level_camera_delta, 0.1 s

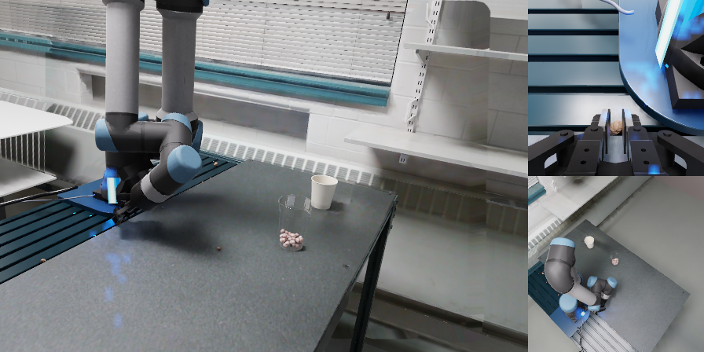R -331 512 975, -64 70 32, 44 0 90, 11. Camera 532, 3 35 94, 100 -9 0

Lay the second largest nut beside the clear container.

R501499500500500500489
